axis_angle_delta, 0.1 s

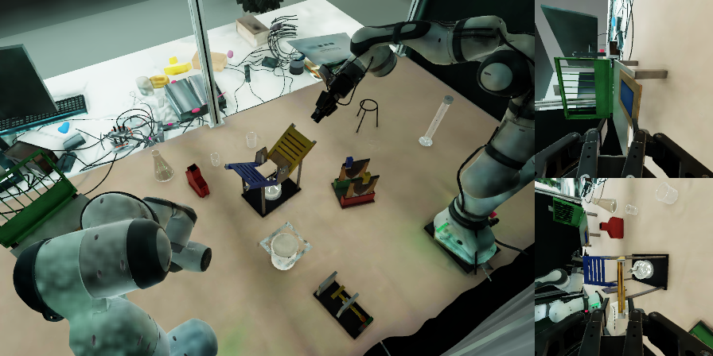R 530 -230 292, -14 81 -57, 10 -56 -82, 29. L 484 563 151, 71 63 -31, -24 -20 -95, 40. Camera -189 381 1154, 52 -29 -80, -49 -87 0

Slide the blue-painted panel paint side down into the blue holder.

right position: 0.0 0.0 0.0; gripper: 3.0
left position: 0.3 0.0 -0.2; rotation: -0.07 -0.95 0.29 0.3; gripper: 4.0
